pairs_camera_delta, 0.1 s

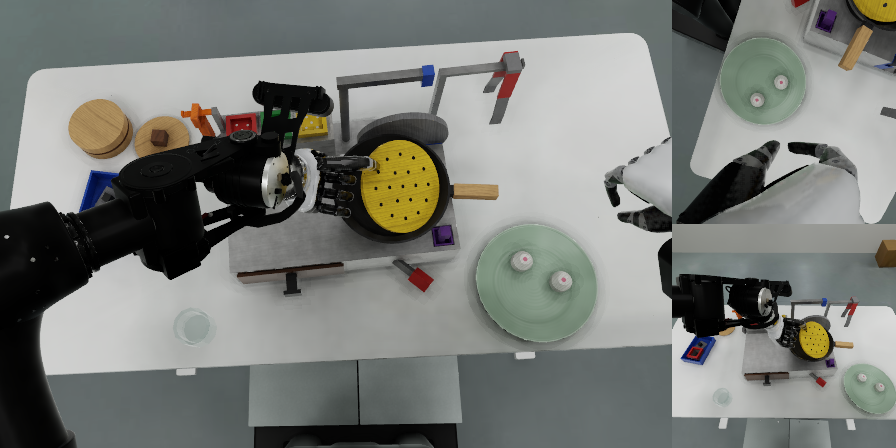R 340 -17 674, -13 28 95, -40 -89 21, 7, tips -1 131 190, -1 162 211, -15 120 160, -37 126 155, -58 132 150. L 52 -78 742, 90 -16 40, -41 -3 91, 6, tips 6 113 199, 7 156 212, 18 115 159, 40 119 155, 62 123 151. Camera 861, -4 -30 -95

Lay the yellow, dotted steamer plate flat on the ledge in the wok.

R: position x=+0 y=+0 z=+0 grip=-1 thumb thumb_x=+0 thumb_y=+0 thumb_z=+0 index index_x=+0 index_y=+0 index_z=+0 middle middle_x=+0 middle_y=+0 middle_z=+0 little little_x=+0 little_y=+0 little_z=+0 | L: position x=+0 y=+0 z=+3 rotation rx=+0.2 ry=-0.3 rz=+0.2 grip=-6 index index_x=+0 index_y=+0 index_z=+0
